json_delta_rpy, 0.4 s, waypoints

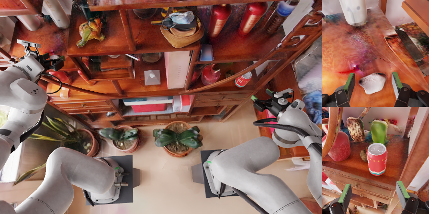R 338 -530 139, 83 30 -47, 34 -94 0, 83. L 492 449 355, 78 -23 -59, -28 -96 1, 70. Camera -38 1 1122, 32 -1 -95, -6 -100 -1

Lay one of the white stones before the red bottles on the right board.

{"left": {"position": {"x": 0.9, "y": 2.2, "z": 0.8}, "rotation": {"roll": 0.1, "pitch": -0.1, "yaw": 0.0}, "grip": 0.73}}
